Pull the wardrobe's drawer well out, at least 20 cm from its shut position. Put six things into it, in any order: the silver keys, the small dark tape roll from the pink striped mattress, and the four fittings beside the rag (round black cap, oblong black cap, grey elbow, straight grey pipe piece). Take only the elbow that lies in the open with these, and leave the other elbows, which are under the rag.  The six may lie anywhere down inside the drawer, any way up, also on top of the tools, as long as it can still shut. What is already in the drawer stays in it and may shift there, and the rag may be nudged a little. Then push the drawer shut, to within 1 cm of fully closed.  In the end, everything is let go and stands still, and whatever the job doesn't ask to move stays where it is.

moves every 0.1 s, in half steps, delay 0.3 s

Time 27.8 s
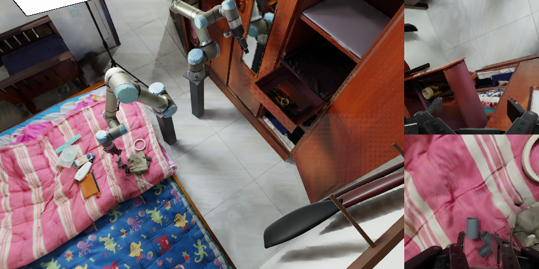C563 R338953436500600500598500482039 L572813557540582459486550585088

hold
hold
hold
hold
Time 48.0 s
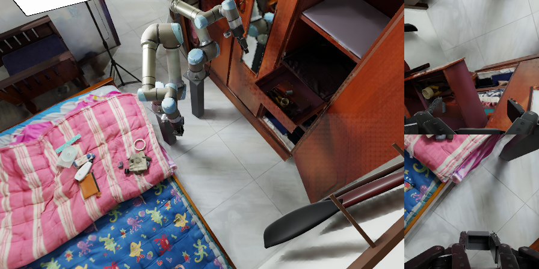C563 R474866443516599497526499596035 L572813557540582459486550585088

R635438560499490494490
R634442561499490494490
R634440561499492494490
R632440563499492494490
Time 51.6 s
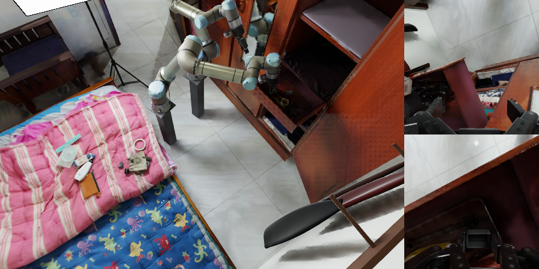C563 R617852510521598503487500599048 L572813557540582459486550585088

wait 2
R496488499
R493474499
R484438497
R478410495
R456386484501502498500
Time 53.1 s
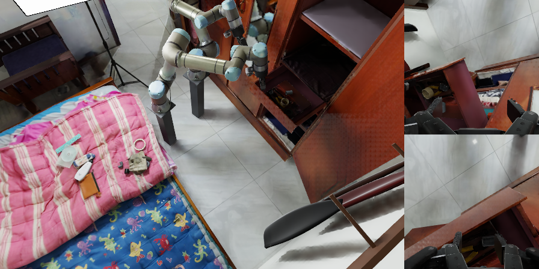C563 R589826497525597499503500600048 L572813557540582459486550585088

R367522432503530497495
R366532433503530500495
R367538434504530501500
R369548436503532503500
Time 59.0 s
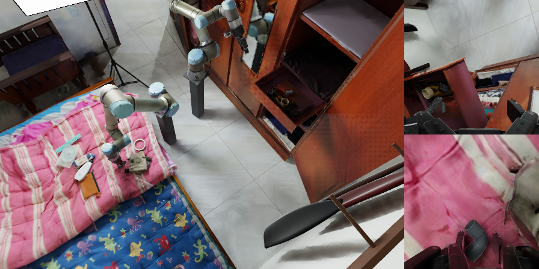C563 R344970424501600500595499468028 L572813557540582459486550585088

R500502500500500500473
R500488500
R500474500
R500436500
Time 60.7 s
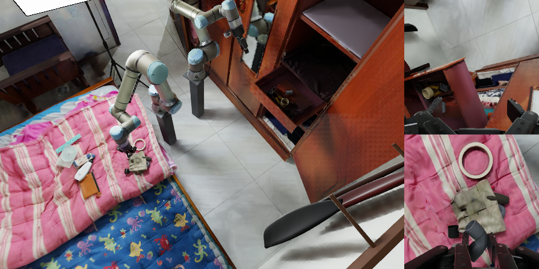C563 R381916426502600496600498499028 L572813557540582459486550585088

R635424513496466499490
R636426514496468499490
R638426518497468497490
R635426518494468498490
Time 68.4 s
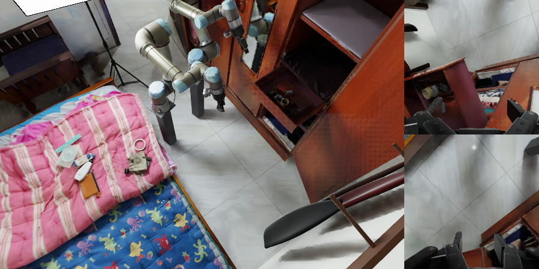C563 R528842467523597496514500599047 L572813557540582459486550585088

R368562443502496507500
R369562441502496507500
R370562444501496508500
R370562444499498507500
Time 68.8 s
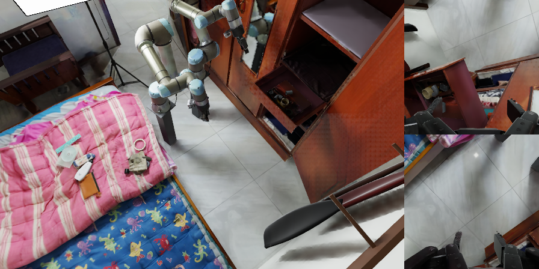C563 R504853456519598498512500599047 L572813557540582459486550585088

R368564446499498507500
R367566447501496506500
R366566449501496506500
R367568450501496506500
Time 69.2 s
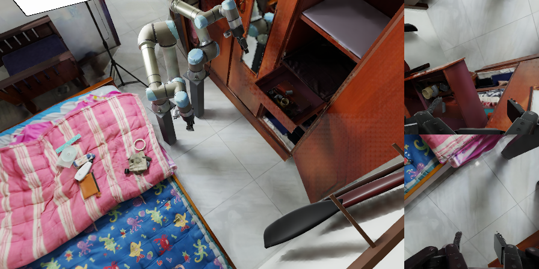C563 R480865445515599499510500600047 L572813557540582459486550585088

R368570453501498506500
R368572456501496506500
R367572457501496506500
R368572458501496506500
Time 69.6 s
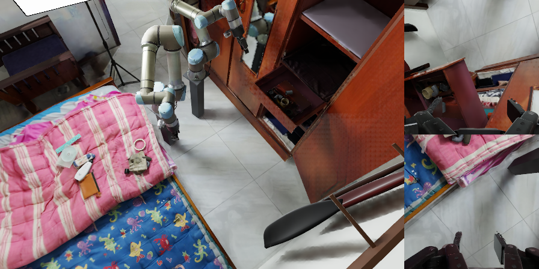C563 R456877436511599499507500600047 L572813557540582459486550585088

R369574461501496506500
R367576463501496506500
R369576464501496506500
R369578467
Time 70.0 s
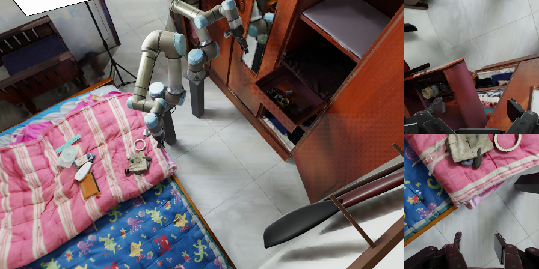C563 R432891428508600500505500600047 L572813557540582459486550585088

R369578470499498504500
R368580471499496504500
R368580471501496506500
R368582471
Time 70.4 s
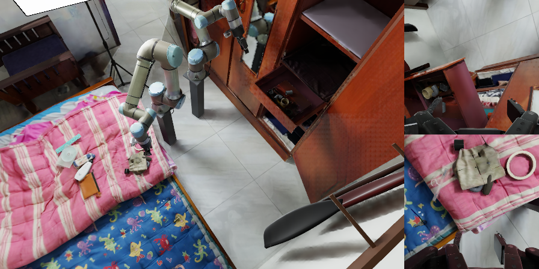C563 R408905421506600500503500600047 L572813557540582459486550585088

R368580471501498506500
R374588474
R378594475499496504500
R393610479
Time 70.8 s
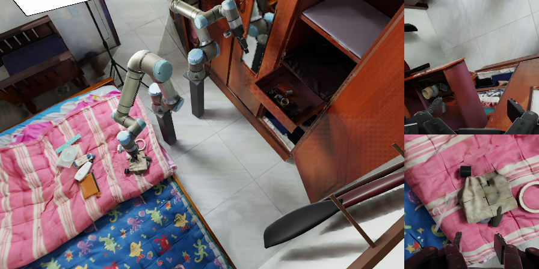C563 R384920416503600500501500600047 L572813557540582459486550585088

R403618482500496503500
R431618487
R448608491
R475578495
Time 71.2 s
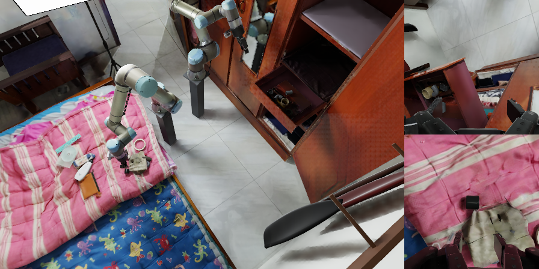C563 R364939412501600500499500600047 L572813557540582459486550585088

R486554499
R496522499
R496510499
hold
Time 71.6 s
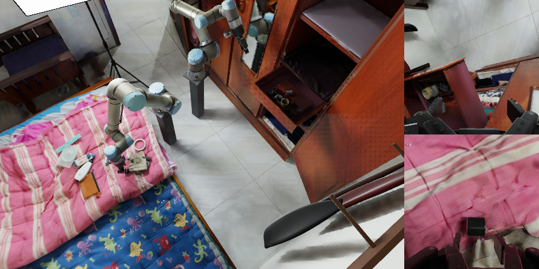C563 R357955411501600500498500600047 L572813557540582459486550585088

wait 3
R499508502500502500500
R500516500500504500500
R500532500500506500500
R498542499500506500500
R500550500
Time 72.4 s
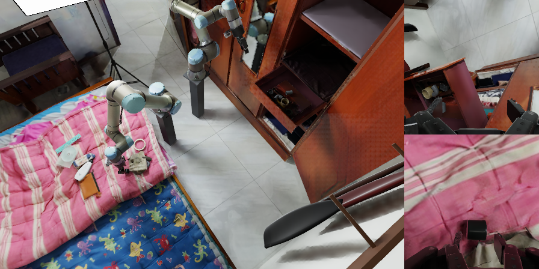C563 R357957411501600500499500600047 L572813557540582459486550585088

R500550500
R500540500
R500530500
R500514500500500500460
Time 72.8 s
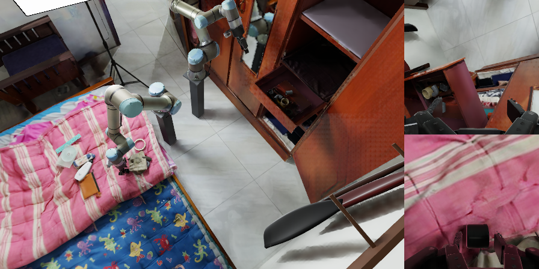C563 R357965411501600500502500600047 L572813557540582459486550585088

R500508500500500500460
R500502500500500500460
R500500500500500500466
R500500500500500500466
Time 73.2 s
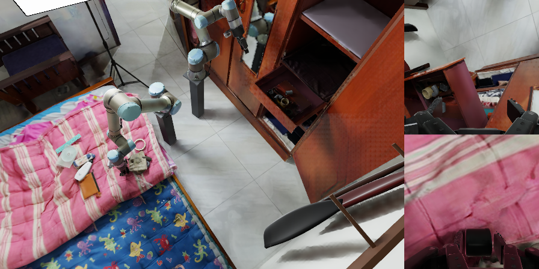C563 R357969411501600500502500600034 L572813557540582459486550585088

R500500500500500500466
R497488497
R494476495
R491444492
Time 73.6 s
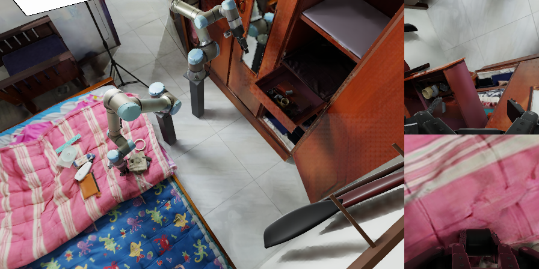C563 R357969411501600500502500600034 L572813557540582459486550585088

R492424494
R503388497
R513368503
R539356509
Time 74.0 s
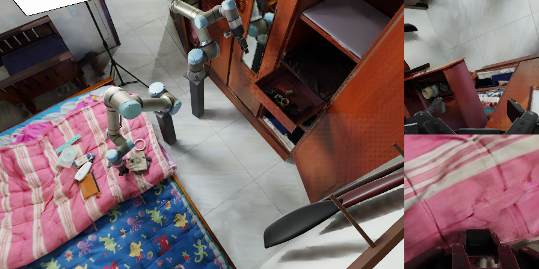C563 R356961410501600500502500600034 L572813557540582459486550585088

R561360511500502500490
R591378518500502497490
R604390521
R622406525499500494490
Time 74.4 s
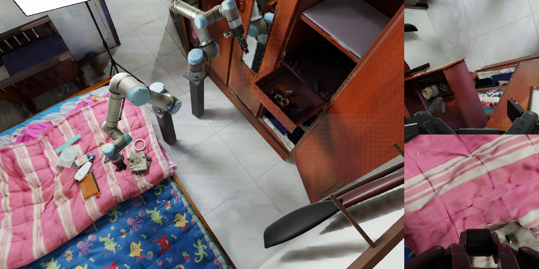C563 R361938411501600500502500600034 L572813557540582459486550585088

R626412526499502494490
R632418529499502494490
R632420529499502494490
R632420529
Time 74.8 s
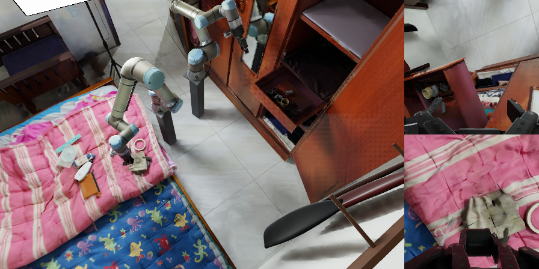C563 R381919415504600500503500600034 L572813557540582459486550585088

R631420530499502494490
R631420533
R633422534499502494490
R633424537499500494490
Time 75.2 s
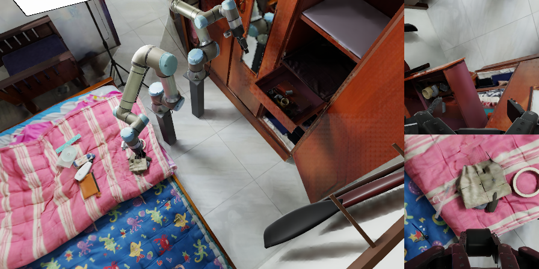C563 R405904421506600500504500600034 L572813557540582459486550585088

R633426537499500494490
R631424539499500494490
R631426539
R630426543499502494490
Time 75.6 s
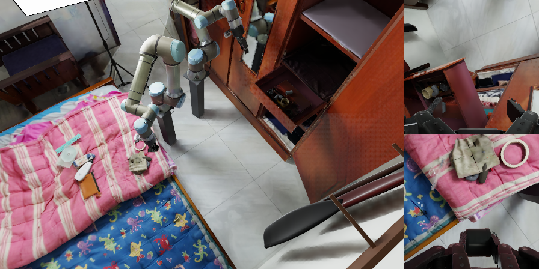C563 R429891427510600500505500600034 L572813557540582459486550585088

R632428544499500494490
R632430547498500493490
R633432550499500494490
R631434552499502494490
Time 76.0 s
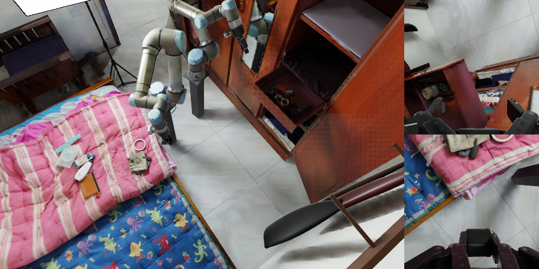C563 R452877435513599500506499600034 L572813557540582459486550585088

R633434553
R632436554499500494490
R632436557499500494490
R631438559501500493490
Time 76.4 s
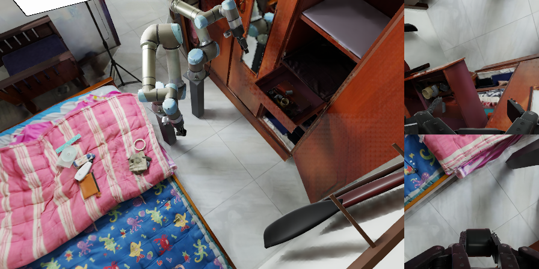C563 R476865444516599499506500600034 L572813557540582459486550585088

R632440560499500494490
R631442562499500494490
R631442562499500494490
R631440562499500494490
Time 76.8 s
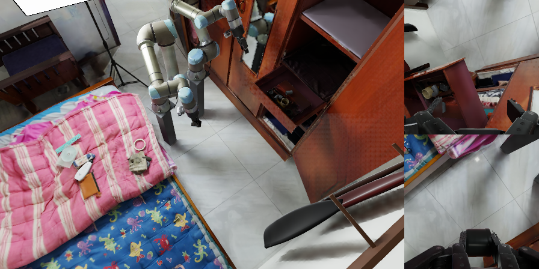C563 R500854454519598499506500600034 L572813557540582459486550585088

R631442562499500494490
R630442563499500494490
R629442560
R631444562499498494490
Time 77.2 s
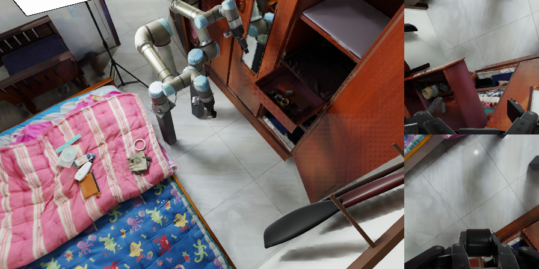C563 R524843465523597499506500600034 L572813557540582459486550585088

R631450564
R634456567501498496490
R634460567500496497490
R634468570
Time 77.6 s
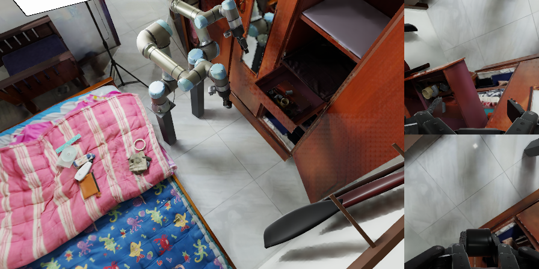C563 R548833476526597499505500600034 L572813557540582459486550585088

R633474571498494499490
R635482573500492500490
R635486573500490500490
R636492574500490503490
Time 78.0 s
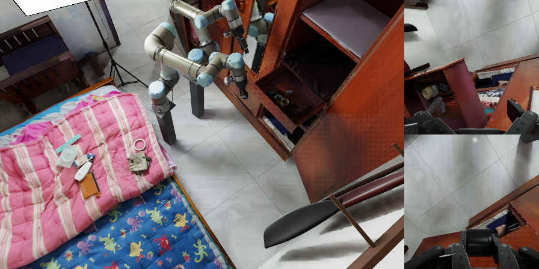C563 R572827488528596499503500600034 L572813557540582459486550585088

R635498575500490503490
R635504575500488503490
R635506575500488503490
R629516570500490503490
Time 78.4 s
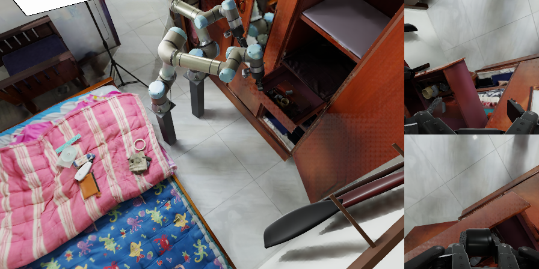C563 R597825501527596500497500600034 L572813557540582459486550585088

R621524567500490503490
R593544551500492503490
R572554539500494503490
R545570524
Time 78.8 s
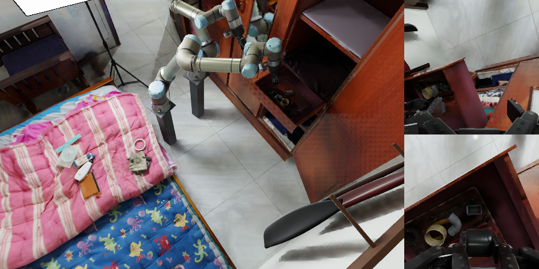C563 R621827513525597502490500599034 L572813557540582459486550585088

R537574518
R524582512
R519584508
R512566505
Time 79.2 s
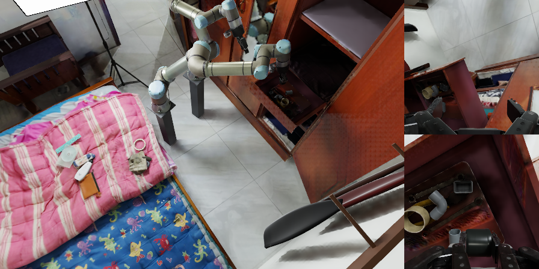C563 R632838518524597503487500599034 L572813557540582459486550585088

R509548505
R505524504
R502512504
hold
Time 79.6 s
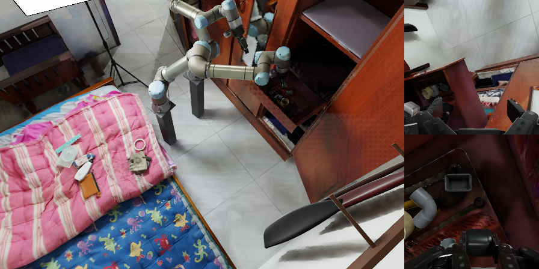C563 R635850519524597503487500599034 L572813557540582459486550585088

hold
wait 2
R499502502500498500514
R499502502500498500513
R500502500500498500513
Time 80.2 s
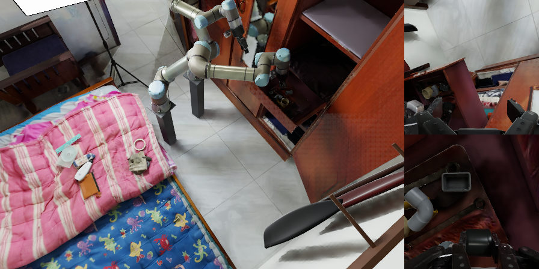C563 R635852519524597503487500599034 L572813557540582459486550585088

R500496500500500500508
hold
hold
hold
